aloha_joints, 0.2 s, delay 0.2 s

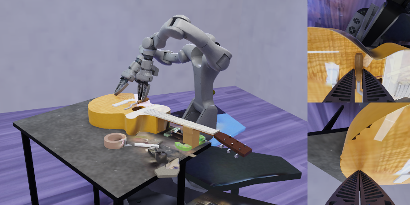R joints -97 -71 30 -138 -53 61 53, 487 -248 114, 69 20 -70, -28 96 0, 0. L joints -48 5 110 -115 -36 34 -66, 374 -63 123, 23 12 -97, -46 89 0, 20. Camera 942 1755 796, -31 -89 -34, -94 33 0
[-0.841, 0.084, 1.914, -2.013, -0.637, 0.594, -1.160, 0.17, -1.689, -1.232, 0.530, -2.408, -0.922, 1.073, 0.922, 0.00]

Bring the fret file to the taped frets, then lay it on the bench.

[-0.859, 0.092, 1.910, -2.008, -0.641, 0.578, -1.172, 0.00, -1.693, -1.234, 0.526, -2.408, -0.921, 1.076, 0.923, 0.00]
